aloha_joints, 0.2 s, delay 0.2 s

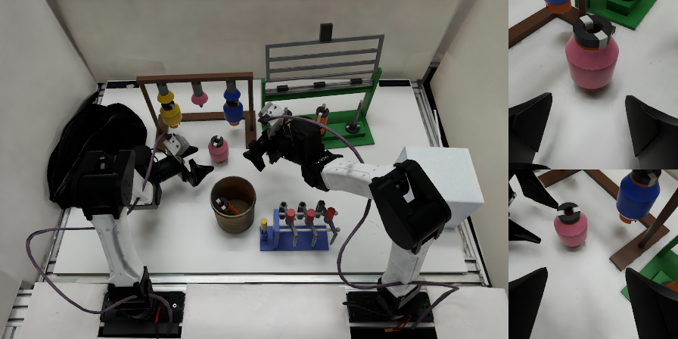R joints 34 105 59 29 -19 -7, 403 24 145, 58 77 -26, 80 -60 3, 84. L joints 2 118 38 68 54 9, 416 187 53, 61 -78 -13, -79 -61 1, 83. Camera -178 14 954, 52 1 -85, 0 -100 -2
[0.034, 2.064, 0.657, 1.192, 0.942, 0.153, 0.99, 0.592, 1.831, 1.031, 0.514, -0.327, -0.120, 1.00]

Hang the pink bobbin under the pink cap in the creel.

[0.023, 2.093, 0.688, 1.216, 0.961, 0.142, 0.99, 0.578, 1.746, 0.980, 0.477, -0.332, -0.103, 1.00]
